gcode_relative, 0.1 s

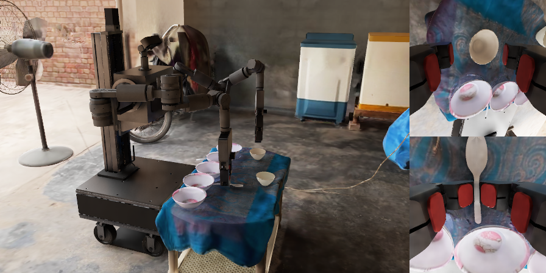R 491 -114 18, 4 1 -100, 16 -99 0, 2. L 550 367 110, 12 -44 -89, 16 -88 46, 106. Camera 941 -1677 878, -32 88 -34, 94 34 0

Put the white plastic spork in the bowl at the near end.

T1 G91 G1 X2.0 Y2.4 Z3.4 A0.4 B0.1 C-0.4 S0.0
